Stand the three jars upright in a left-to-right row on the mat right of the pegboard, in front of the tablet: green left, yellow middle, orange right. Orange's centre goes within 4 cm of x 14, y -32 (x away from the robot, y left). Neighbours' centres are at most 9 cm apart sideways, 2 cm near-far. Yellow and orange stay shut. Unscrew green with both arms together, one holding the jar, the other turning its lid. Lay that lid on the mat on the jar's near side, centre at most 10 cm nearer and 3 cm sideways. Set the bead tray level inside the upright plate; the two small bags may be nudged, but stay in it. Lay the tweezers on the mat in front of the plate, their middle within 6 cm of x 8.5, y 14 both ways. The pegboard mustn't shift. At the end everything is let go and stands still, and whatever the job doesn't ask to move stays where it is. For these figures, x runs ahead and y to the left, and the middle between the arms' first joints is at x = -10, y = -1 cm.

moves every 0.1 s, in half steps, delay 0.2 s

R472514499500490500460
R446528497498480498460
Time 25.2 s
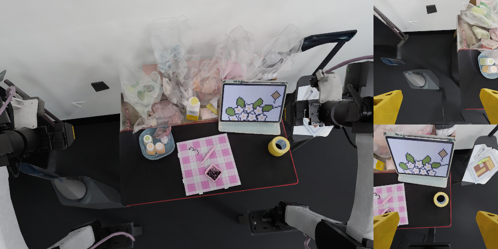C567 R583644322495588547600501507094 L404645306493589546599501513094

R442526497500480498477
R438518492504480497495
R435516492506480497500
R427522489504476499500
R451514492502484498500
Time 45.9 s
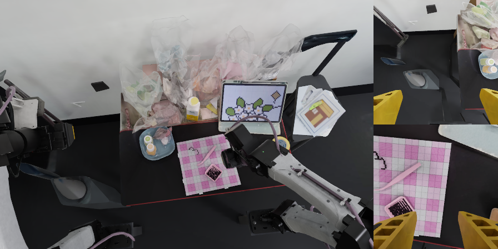C567 R538700306488595528595503531050 L404645306493589545599501513094

R428476515507492505500
R420476514507488505500
R402476514505484505500
R426478511506488503500
R426476511505488505500
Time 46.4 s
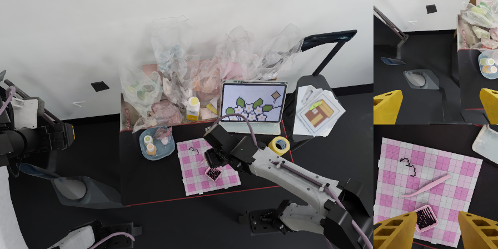C567 R521699308484595527590502543050 L404645306493589545599501513094

R418476512505486505500
R400476510506482503500
R425480507504486502500
R425482505504484502500
R421480504504482502500
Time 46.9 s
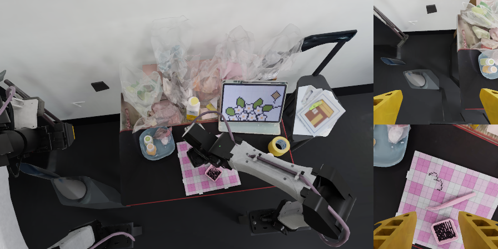C567 R508698309481595526586503551050 L404645306493589545599501513094

R401480504504476502500
R426484499504480500500
R424484499502480502500
R418482498502478502500
R399482500502476502500
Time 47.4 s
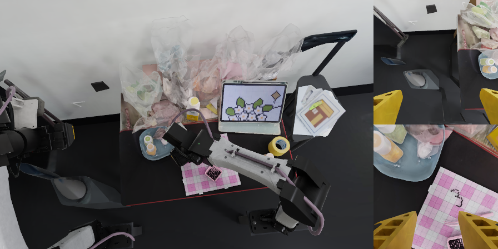C567 R494698310479595525580502560050 L404645306493589545599501513094

R424486495500480502500
R424488499500480502500
R421488502500478502500
R411488503501476504500
R422492496502476502500
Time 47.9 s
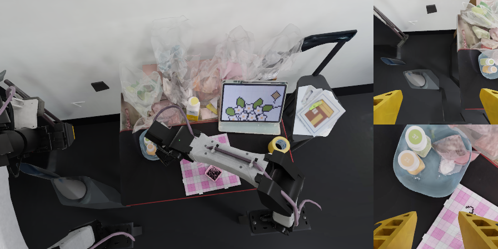C567 R480697312478595522573501568050 L404645306493589545599501513094

R437494500500484502500
R447494506500490504500
R457496509500494504500
R463496507
R467496506
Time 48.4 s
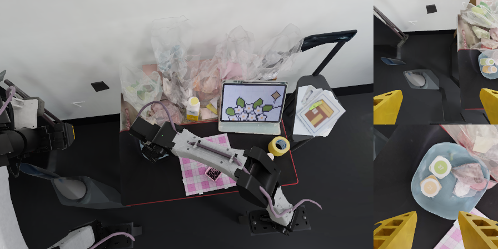C567 R468698314475595520566501575050 L404645306493589545599501513094

R469496504
R471496504
R473496505
R473496505
R478496501
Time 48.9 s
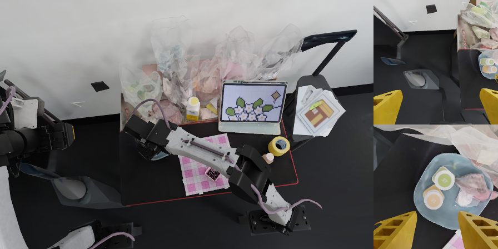C567 R464699316475595520566501575050 L404645306493589545599501513094

R482494498
R487492494
R487492494
R487492494
R488494497
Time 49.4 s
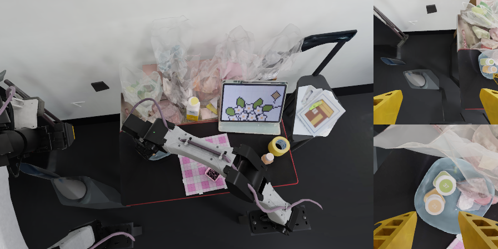C567 R463700317475595520566501576050 L404645306493589545599501513094

R492498497
R496502498
R499502496
hold
hold
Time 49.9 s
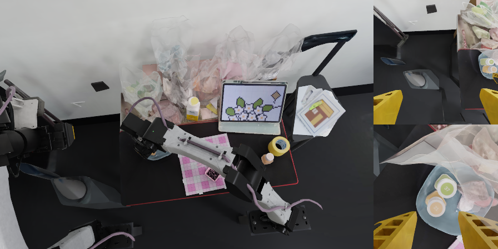C567 R462699317474594520565502576050 L404645306493589545599501513094

R499514496500500498500
R499526496499500496500
R500526496
R500530498497500496500
R502526498499500496500
R500524500
R500524500499500496500
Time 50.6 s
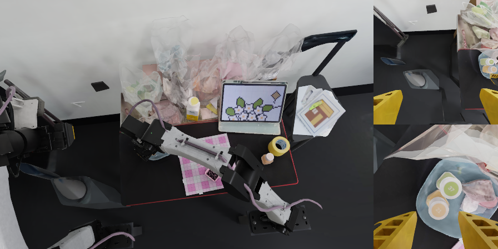C567 R462702316476595519565501576050 L404645306493589545599501513094

R500526500
R500524500
R500520500498500498500
R500520500
R502520498
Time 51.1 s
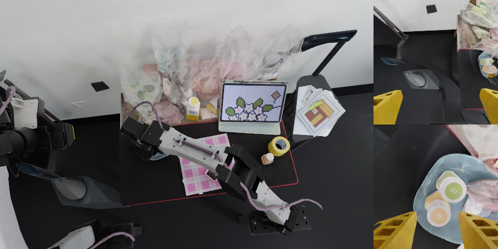C567 R462706316478596518565501576050 L404645306493589545599501513094

R502514500
R502510498
R504512499
R504512499
R504512499
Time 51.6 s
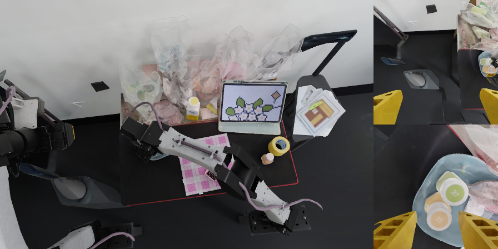C567 R461707316478596518565501576050 L404645306493589545599501513094

R506512497
R506512497
R506508499
R504506499
R502504498
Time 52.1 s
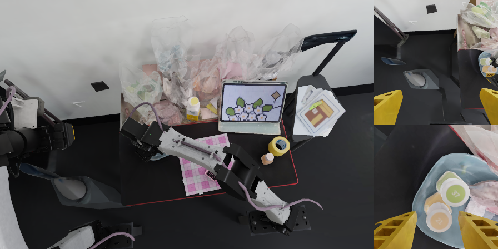C567 R461708316478596518565501576050 L404645306493589545599501513094

hold
hold
hold
R500498500500500500467
R500498500500500500467
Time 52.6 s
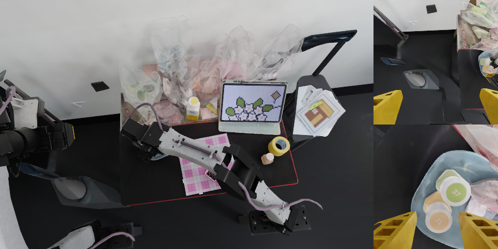C567 R462708316479596517565500576050 L404645306493589545599501513094

R500498500500500500484
R500498502500500500491
R500498502500500500491
R500498502500500500490
R498496502
R498492502
R498488502502500502490
R496482503
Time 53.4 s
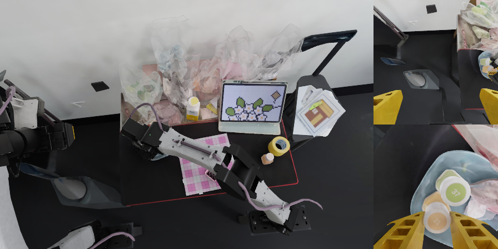C567 R462708316479596517565500576028 L404645306493589545599501513094

R494476503503500504490
R494468503503500506490
R494456501505500509490
R494446499505500511490
R496428498506500513490
R496410498508500515490
R499386496510500517490
R497370494511500522490
R494386497511500522490
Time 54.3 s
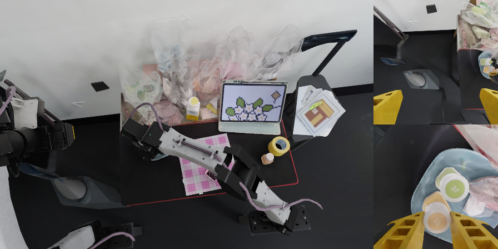C567 R463705315479596517565500576028 L404645306493589545599501513094

R492408501510502519490
R494430501506502513490
R496444501507502511490
R494442503506502513490
R491442505506502513490
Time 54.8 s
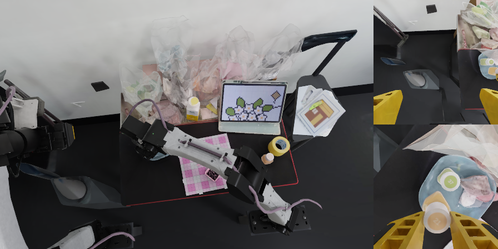C567 R463698314476595519564501577028 L404645306493589545599501513094

R491444505506502513490
R491454505507502511490
R494470501503502506490
R496490501
hold
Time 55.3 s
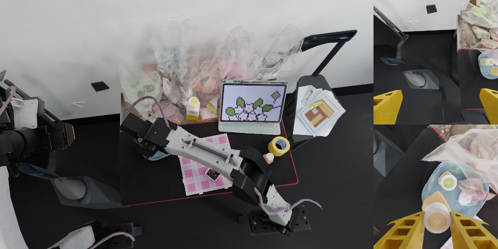C567 R462691315471593521564502577028 L404645306493589545599501513094

R504510502
R504510500
R504510500
R504510500
R504510500
R504508500
R502508500
R502508500
R502508500
R502508500
R502508500
R531508498500494498490
R561508495500488498490
R563502492500488496490
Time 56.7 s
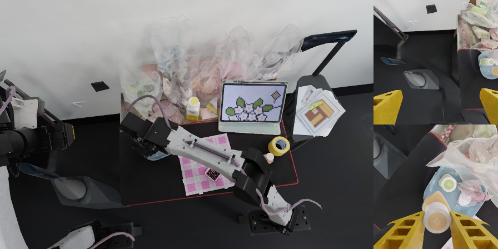C567 R462690315470593522565503576028 L404645306493589545599501513094

R569482498502484502490
R574474501503482504490
R589482497500480502490
R589486495500478502490
R588490493500476502490
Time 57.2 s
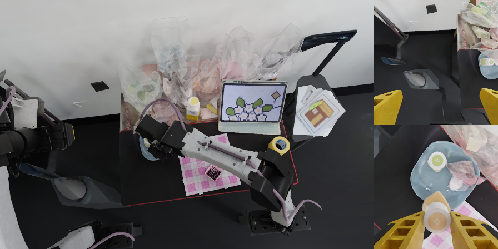C567 R477692313473594520560500580027 L404645306493589545599501513094

R588494491500476500490
R588494491500476500490
R586494490502476502490
R586496490502474502490
R586496489500474502490
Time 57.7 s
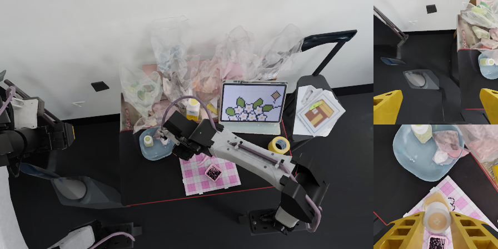C567 R494692312473595518552499585027 L404645306493589545599501513094

R586498489500474502490
R586500487500474502490
R587502483498472500490
R587504481498472500490
R585506480498472500490
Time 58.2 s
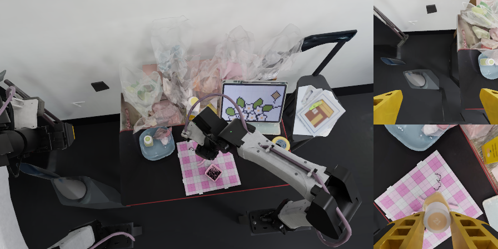C567 R512691312472595516544498590027 L404645306493589545599501513094

R585506480498472500490
R585504480498472500490
R585506482500470502490
R583506482500470502490
R581506480500468502490
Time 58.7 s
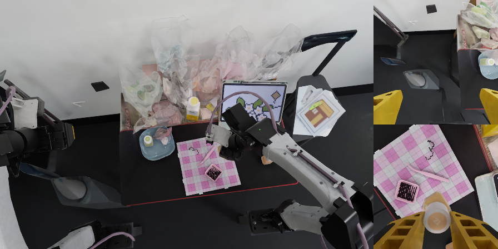C567 R533690311474596512533497594027 L404645306493589545599501513094

R579508478500468502490
R579510480500468502490
R577512479500468502490
R575514481500468504490
R561536481500470504490
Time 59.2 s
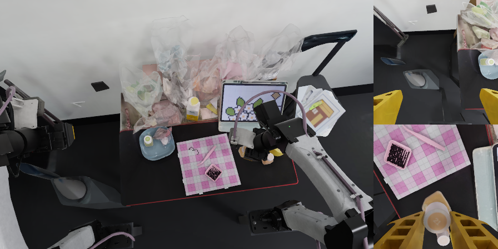C567 R550691309476597509524497597027 L404645306493589545599501513094

R544554483501472506490
R529562481499476506490
R518550484499482506490
R506548487497486508490
R498546488497490508490
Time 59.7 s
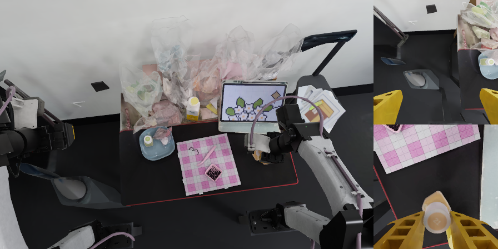C567 R563698308477597507514496599027 L404645306493589545599501513094

R494546487495492507490
R494540485493496507490
R494536485493496507490
R494534485493496507490
R494534485493496507490
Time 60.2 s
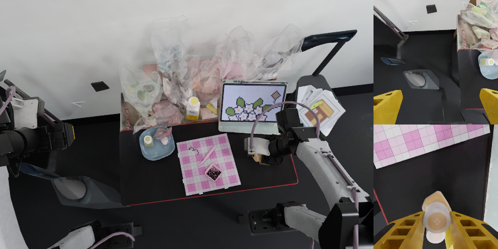C567 R564704308476597508510494599027 L404645306493589545599501513094

R494534485493498507490
R494530485493498507490
R494524485493498507490
R494520485493498507490
R494518485493498507490
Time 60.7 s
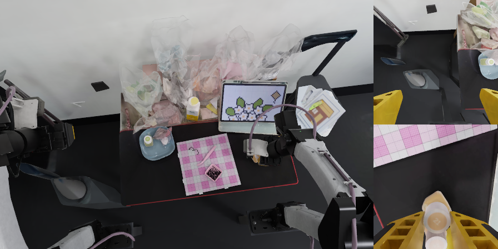C567 R564707308476597508509495599027 L404645306493589545599501513094

R494518485493498507490
R494516485493498507490
R496512487495498507490
R497506494
R498502498
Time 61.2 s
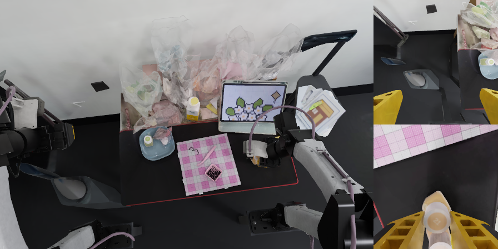C567 R563709307474597505509497600027 L404645306493589545599501513094

hold
hold
hold
hold
R500500500500500498524
